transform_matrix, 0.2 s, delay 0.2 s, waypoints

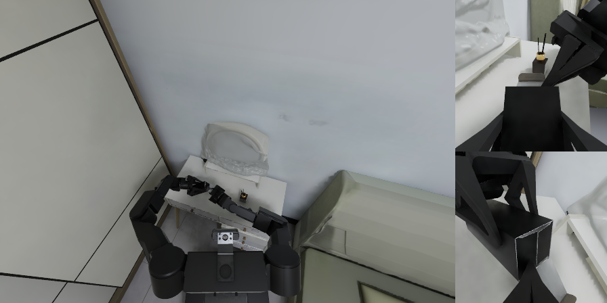R 479 106 138, 70 60 -40, 72 -59 36, 0. L 495 157 142, 2 -97 -24, -100 -1 0, 50. Camera -78 -11 1206, 63 0 -78, -1 -100 -1
right matrix: 0.020 0.718 0.696 0.479 0.537 -0.595 0.598 0.106 0.843 0.362 -0.398 0.138; gripper: 0.000
left matrix: -0.001 -1.000 0.015 0.495 -0.237 -0.014 -0.971 0.157 0.972 -0.005 -0.237 0.142; gripper: 0.050

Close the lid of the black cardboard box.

right matrix: -0.004 0.725 0.688 0.481 0.537 -0.579 0.613 0.117 0.844 0.372 -0.387 0.148
left matrix: 0.007 -1.000 0.002 0.493 -0.220 -0.003 -0.976 0.156 0.976 0.006 -0.220 0.143; gripper: 0.047
